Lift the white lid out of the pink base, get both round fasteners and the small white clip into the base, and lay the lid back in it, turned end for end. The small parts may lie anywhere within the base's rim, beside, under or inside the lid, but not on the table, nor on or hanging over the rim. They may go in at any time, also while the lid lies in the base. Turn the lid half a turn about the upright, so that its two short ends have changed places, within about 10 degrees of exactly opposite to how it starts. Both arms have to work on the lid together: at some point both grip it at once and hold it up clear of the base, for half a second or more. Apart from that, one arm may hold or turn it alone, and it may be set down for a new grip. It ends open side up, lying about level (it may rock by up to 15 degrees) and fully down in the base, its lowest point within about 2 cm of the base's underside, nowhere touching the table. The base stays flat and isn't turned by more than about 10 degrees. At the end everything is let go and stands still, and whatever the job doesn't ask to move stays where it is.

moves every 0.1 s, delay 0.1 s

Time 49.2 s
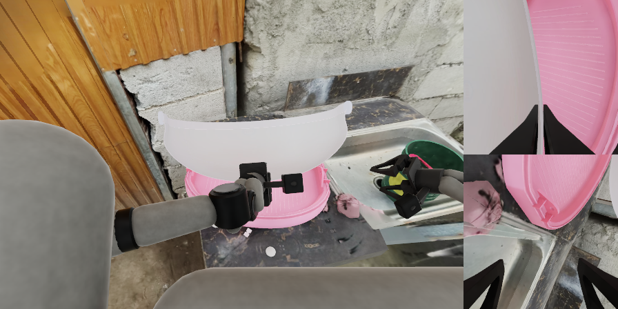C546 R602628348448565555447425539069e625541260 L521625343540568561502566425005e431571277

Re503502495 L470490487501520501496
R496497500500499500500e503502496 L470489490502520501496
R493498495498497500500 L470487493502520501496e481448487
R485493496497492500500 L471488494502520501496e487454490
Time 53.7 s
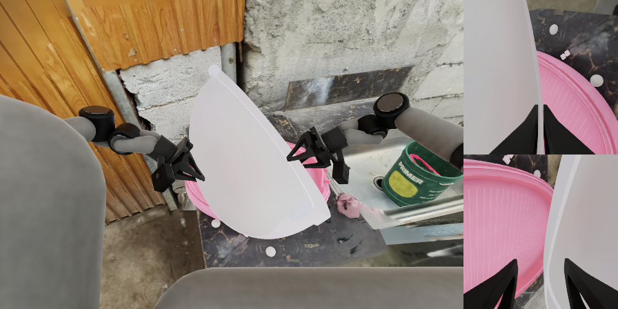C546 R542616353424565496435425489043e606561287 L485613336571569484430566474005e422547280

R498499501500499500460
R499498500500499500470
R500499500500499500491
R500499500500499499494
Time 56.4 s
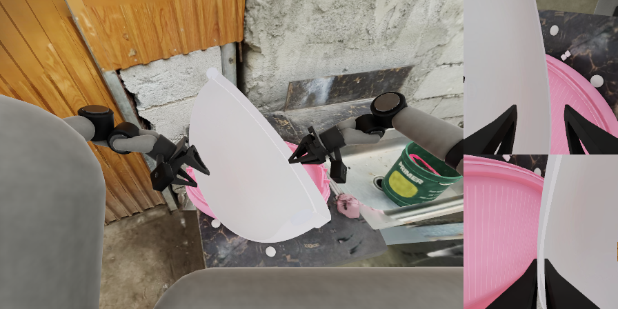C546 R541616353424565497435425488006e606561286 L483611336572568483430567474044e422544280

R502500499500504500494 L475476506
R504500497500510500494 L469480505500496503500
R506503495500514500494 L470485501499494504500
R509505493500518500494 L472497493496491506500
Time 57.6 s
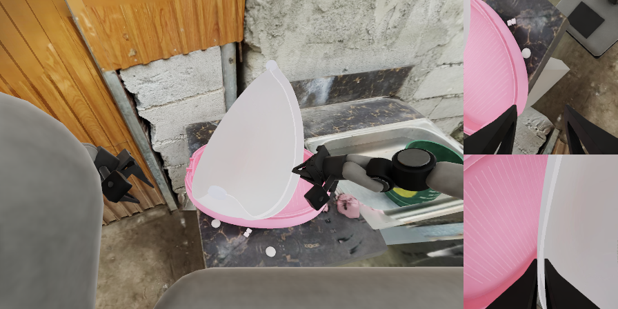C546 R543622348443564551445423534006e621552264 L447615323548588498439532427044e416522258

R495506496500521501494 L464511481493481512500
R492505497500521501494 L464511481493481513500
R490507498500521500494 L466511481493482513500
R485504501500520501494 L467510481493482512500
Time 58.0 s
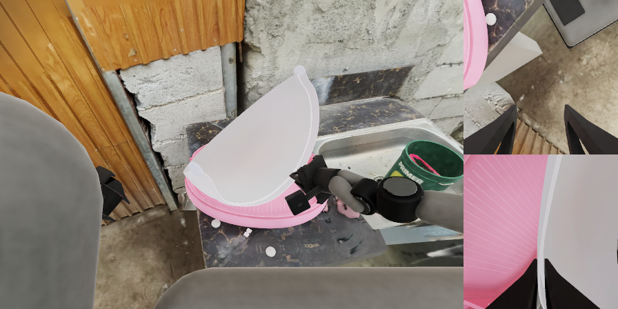C546 R543625348459564565456424548006e620557263 L434620316533594500454516412044e416517252

R483503502501520502494e484530509 L468510481493482511500
R483502505502520502494e479532514 L472509484494485510500
R482499509502520501494 L477507487495488508500
R483494516503520500494 L486504491497492505500
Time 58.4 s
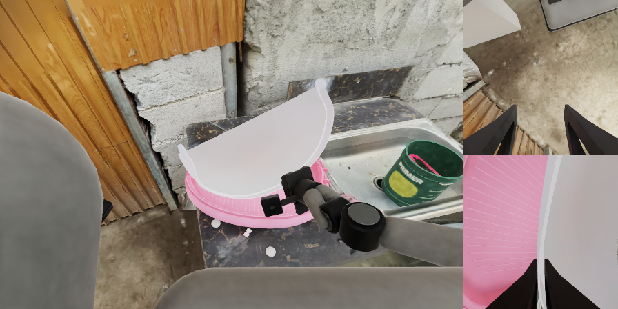C546 R538629348480564574473424559006e613570266 L423624310520598497473503404044e416515248

R480498512502519501494 L490503493498494504500
R482505511502515502494 L496501496499497502500
R486509512503512501494 L500499498
R491520508502508501494 L501499499
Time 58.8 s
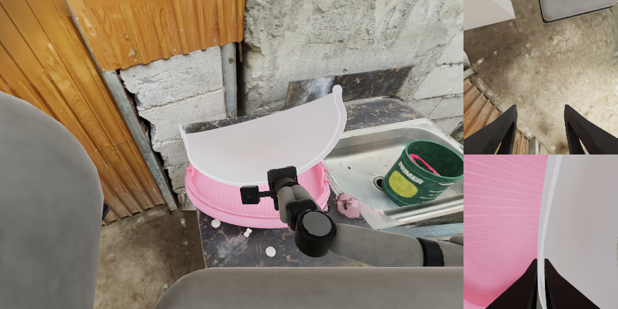C546 R533632352497563578487423562006e601583270 L420625308517598496478500402044e417514247

R493530503501505501494
R496527500
R497517500
R496504501
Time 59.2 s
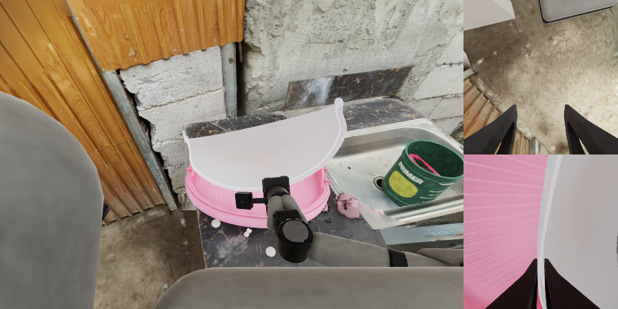C546 R532644352501563577489423563006e595590269 L420625308517598496478500402044e417514247

R498498503
R499496503
R499496503
R499497503
R499497502
R499497502
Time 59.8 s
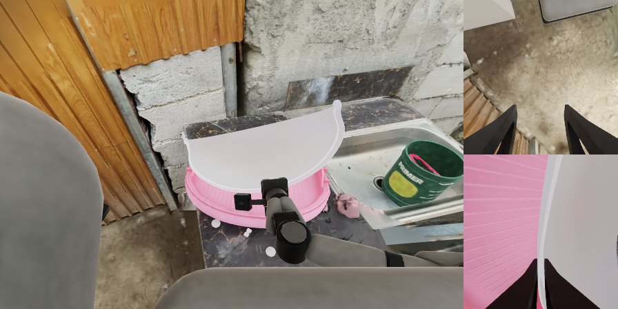C546 R531643352501563578490422562006e594591268 L420625308517598496478500402044e417514247

R500498501
hold
R498505500499500501494
R496510500498501501494
R495512499
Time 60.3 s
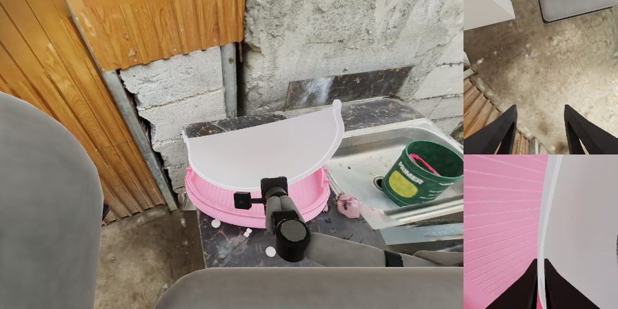C546 R530645353501563578491423563006e593592268 L420625308517598496478500402044e417514247

R495508497
R497505499
R498505500499500501494
R499506500
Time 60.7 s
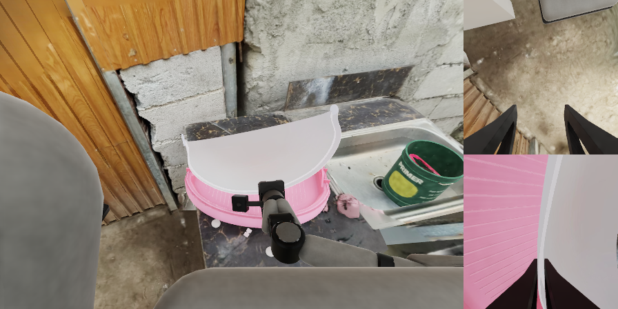C546 R529648353500564577492423564006e592593268 L420625308517598496478500402044e417514247

R500507499
R499507498
R499507499
R499504499500499500524
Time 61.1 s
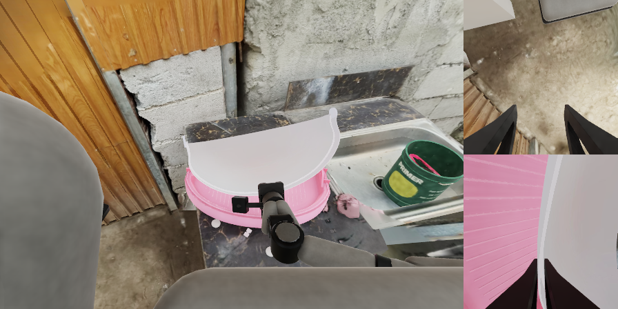C546 R530651353500564577492424564006e591594267 L420625308517598496478500402044e417514247

R499501499500500500524
R500500499500500500519
R500501498
R501501498
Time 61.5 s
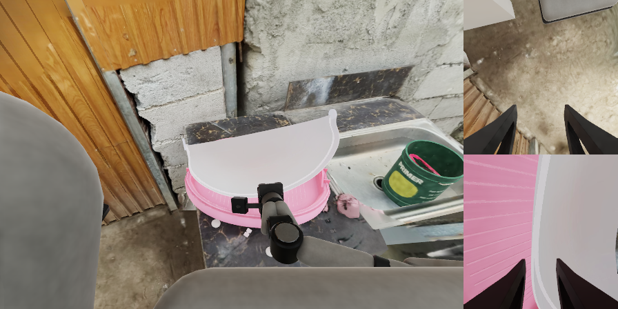C546 R529650353500563577492423563028e590595267 L420625308517598496478500402044e417514247

R501502497
R501502498
R500501498
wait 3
R500496496
R500493492
R500485481
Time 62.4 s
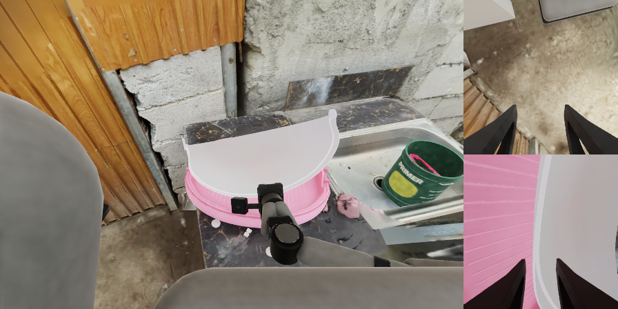C546 R528650351499564577492423563028e592594266 L420625308517598496478500402044e417514247

R503478476
R503479476497499499513
R505481482495500499513
R505486485491499498508
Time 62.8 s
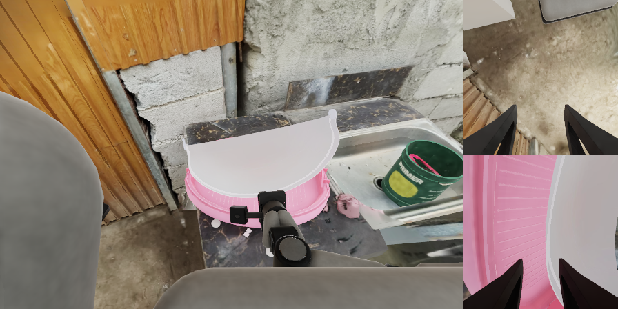C546 R528644339499570572492429569040e596589267 L420625308517598496478500402044e417514247

R503492486488498498500
R504493485484498498500
R503493481480499498500
R503494477478498498500
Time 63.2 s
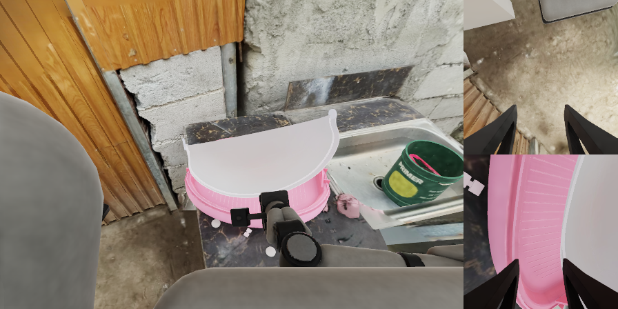C546 R528643332498584555489445583041e599583272 L420625308517598496478500402044e417514247

R503494479479498499500e507479513
R504494477479498499500e506481511
R503496475478498498500
R502495479480497498500
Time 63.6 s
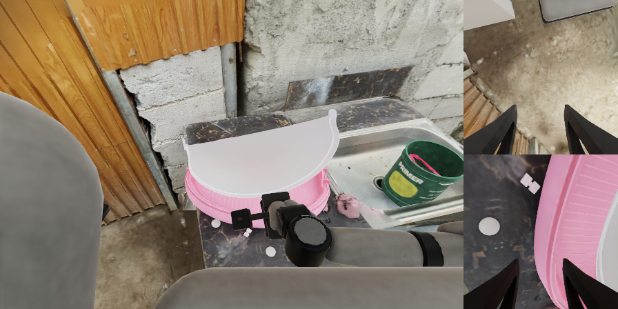C546 R529642321499597526486474596041e601576277 L420625308517598496478500402044e417514247

R501496480481497499500
R500504484485498499500
R502510490490499499500
R502524492493499499500
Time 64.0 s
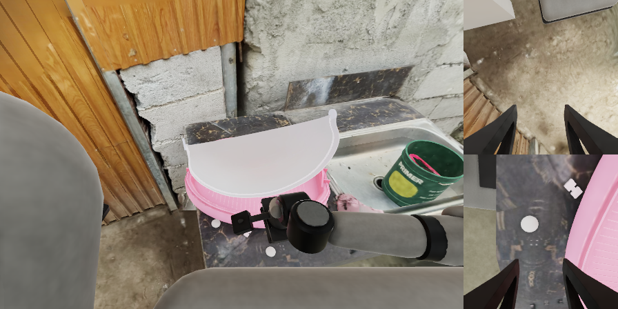C546 R530644315500600505483495598041e601574279 L420625308517598496478500402044e417514247

R499532494494499500500
R499537493496500500500
R497535496
R497525498
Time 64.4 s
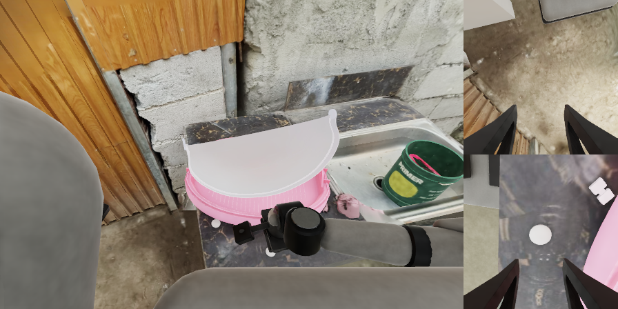C546 R531657313501600500483500599041e600579276 L420625308517598496478500402044e417514247

R497516498
R497506500
R497500502
R498499501
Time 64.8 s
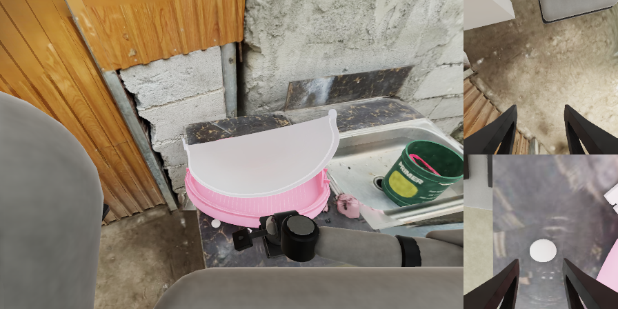C546 R530662312501600500483500599041e598582274 L420625308517598496478500402044e417514247

R499499501
R499499501
R499499501
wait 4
R499503501
R498506501
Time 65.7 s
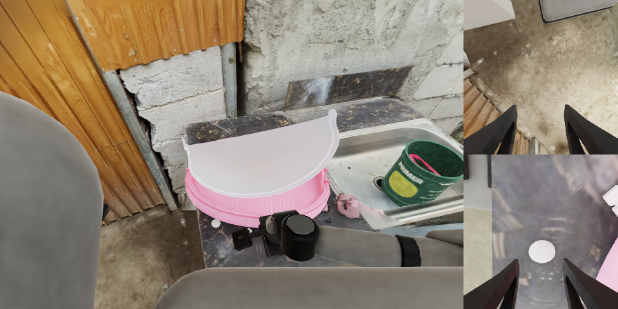C546 R530662313500600500483500598041e598583274 L420625308517598496478500402044e417514247

R498505499
R498505498
R499506500
R500505499
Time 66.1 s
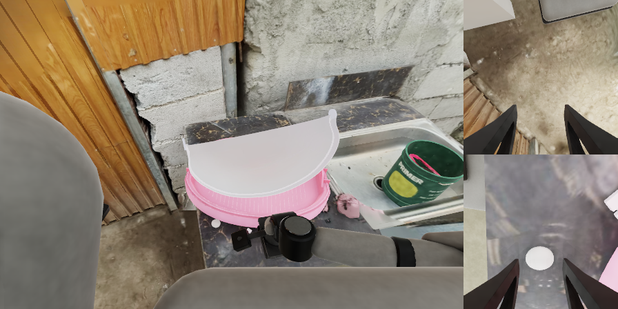C546 R530665313500600500483500599041e597584274 L420625308517598496478500402044e417514247

R499502498
R499501499
hold
R500502499
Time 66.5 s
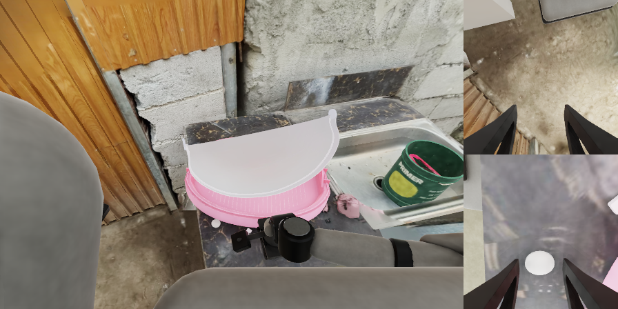C546 R529666313500600500483500598041e597585274 L420625308517598496478500402044e417514247

hold
R500502499
hold
hold
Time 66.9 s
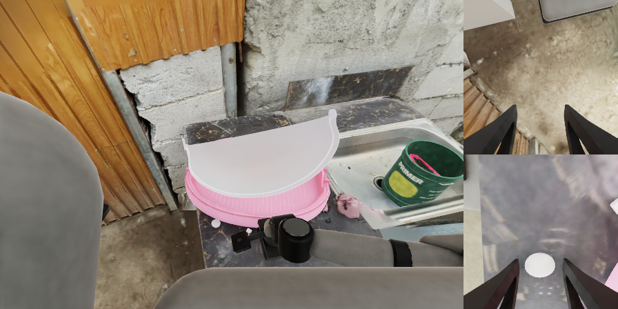C546 R529666313500600500483500599041e597585273 L420625308517598496478500402044e417514247

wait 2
R500500499500500500495
R500500499500500500495
R500500499499500500494
R500500499499500500494
R500500499499500500494
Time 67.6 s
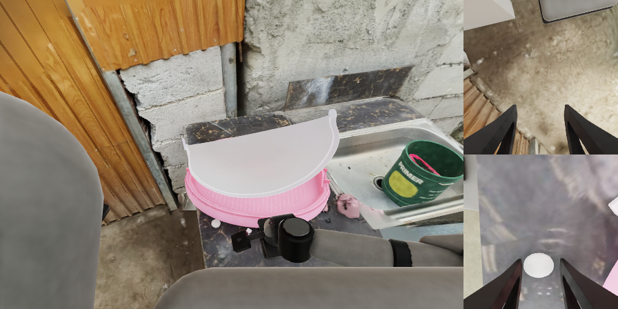C546 R529666314500600500483500599032e597585273 L420625308517598496478500402044e417514247

R500500498500500500494
R500500498500500500494
R501500498499500500494
R501499498499500500494
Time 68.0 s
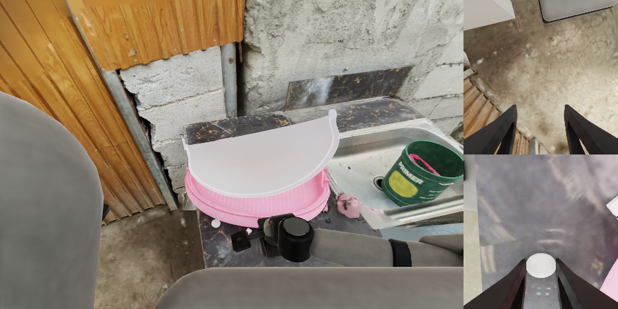C546 R529666314500600500483500599027e596585273 L420625308517598496478500402044e417514247

R500500498500500500495
R500499498500500500495
R500499498499500500507
hold
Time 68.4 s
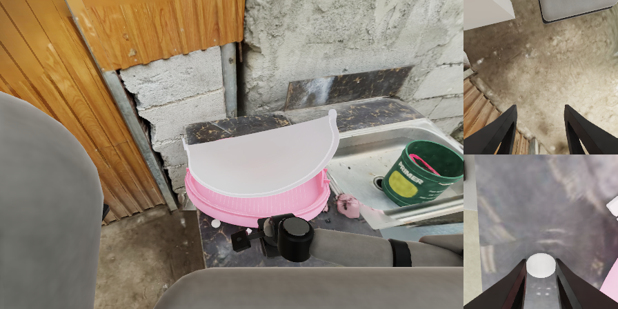C546 R529666314500600500483500599027e596585273 L420625308517598496478500402044e417514247

hold
hold
R500494500
R500489500
R501473501
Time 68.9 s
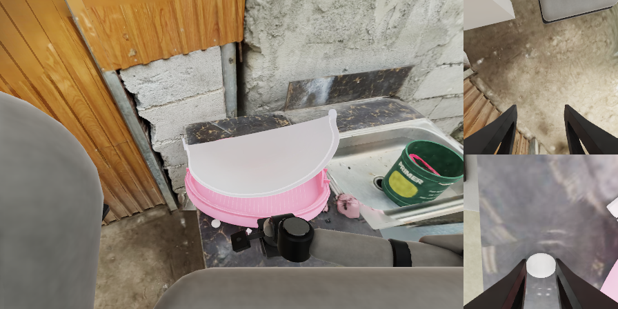C546 R528665312499600499482501598027e597584274 L420625308517598496478500402044e417514247

R503461504
R503451513504500499500
R503449517504500499500
R502457526506500499500
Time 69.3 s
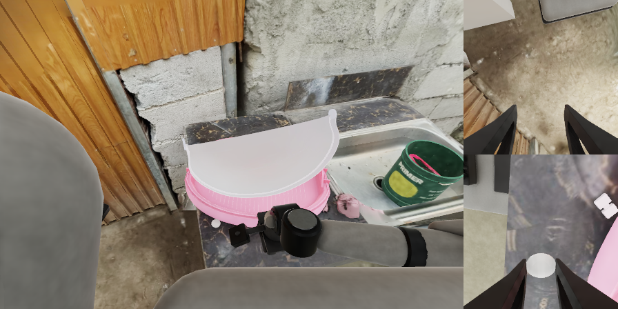C546 R527650311498600497482502598027e599578278 L420625308517598496478500402044e417514247

R501466536508500499500
R498478547509500500500
R493483559511500502500
R491490567513500502500
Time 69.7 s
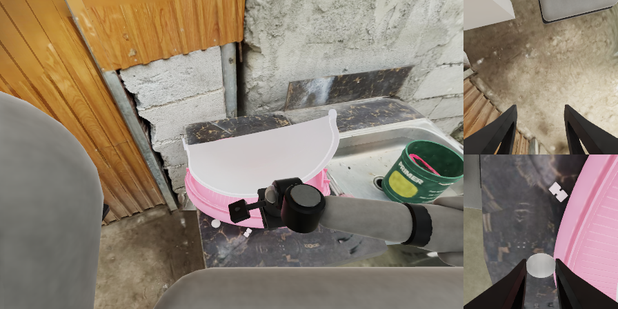C546 R527641328498600508483492598027e598574283 L420625308517598496478500402044e417514247

R488494567512500503500e482503516
R488500562511500503500e480505515
R489503557510499502500
R490506551509500502500
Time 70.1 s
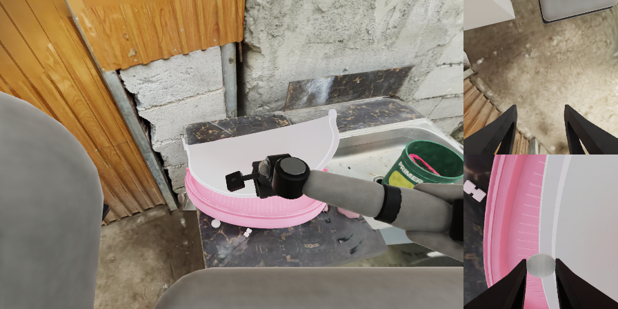C546 R524642352495597522483477596027e591577287 L420625308517598496478500402044e417514247

R490512544507500502500
R490518538505500502500
R491519538505500501500
R491517537505499501500
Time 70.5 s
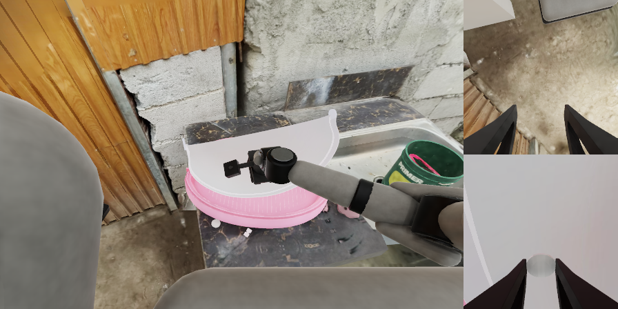C546 R522651368493596528485471594027e582581290 L420625308517598496478500402044e417514247

R490516535505499501500
R493509528505500501500
R494504519504500501500
R496498511503499500515
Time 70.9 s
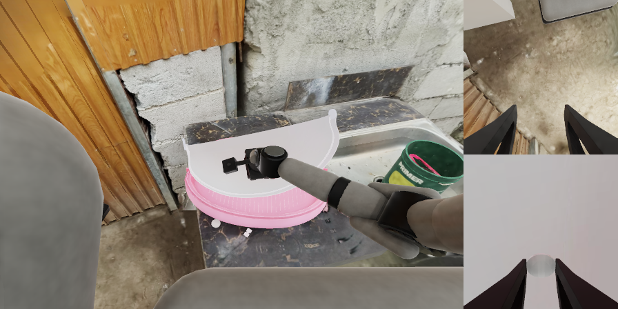C546 R519658377491594532485467593027e574583293 L420625308517598496478500402044e417514247

R499495508502499499515
R500494506502500499510
R501494506
R501493506
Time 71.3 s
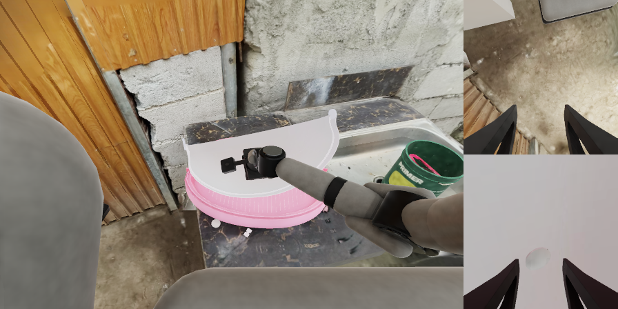C546 R518658377491594532485467593040e572584293 L420625308517598496478500402044e417514247

R501493506
R501495505
R501496504
R500497503
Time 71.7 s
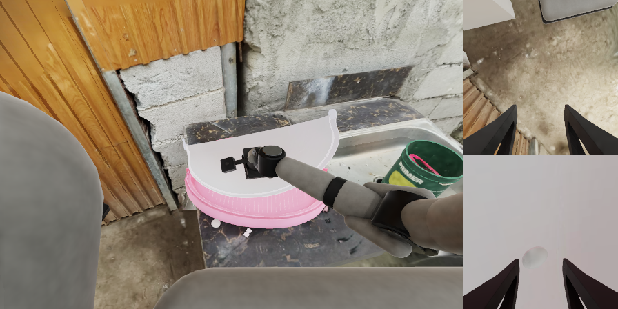C546 R518657378491594533485466593040e572584293 L420625308517598496478500402044e417514247

R501498502
R501498501
R501497501
R501498501
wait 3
R499496495500498499500
R497493491500497499500
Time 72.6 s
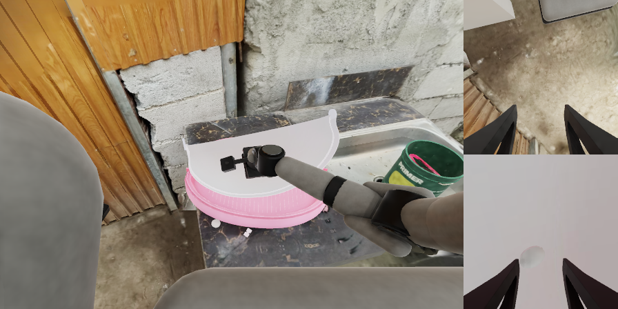C546 R518656379491594534484465592040e573583293 L420625308517598496478500402044e417514247

R495485479499493497500
R494480468497491495500
R492471458497487494500
R492464453498485493500
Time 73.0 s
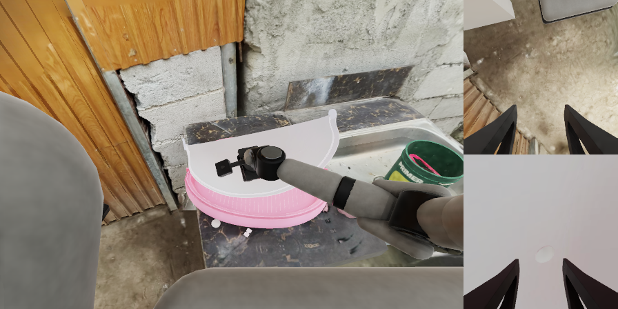C546 R514648367491595531470468590040e580579293 L420625308517598496478500402044e417514247

R490465451497484492500
R489469454497483491500
R484479462497481490500
R481487468497480490500
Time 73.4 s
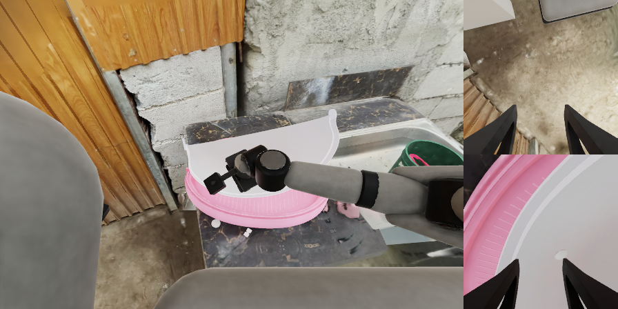C546 R507635347496597526443477579040e585570295 L420625308517598496478500402044e417514247

R476495473497479490500
R471498474496478490500
R469499476496478491500
R471500478497478491500e474484515
